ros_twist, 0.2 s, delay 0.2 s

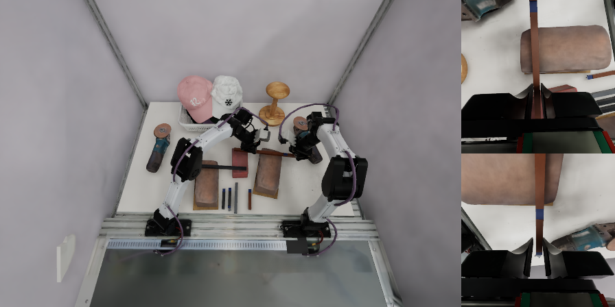R 310 -288 116, 6 36 -93, 98 -20 -2, 20. L 354 -91 99, -15 -72 -68, -98 20 1, 14. Camera -178 15 964, 51 2 -86, 1 -100 -1

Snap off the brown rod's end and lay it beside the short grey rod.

right_twist: {linear: {x: 0.011, y: 0.000, z: 0.014}, angular: {x: 0.02, y: 0.05, z: 0.30}}
right_gripper: {position: 0.000}
left_twist: {linear: {x: 0.000, y: 0.000, z: 0.000}, angular: {x: 0.00, y: 0.00, z: 0.00}}
left_gripper: {position: 0.000}
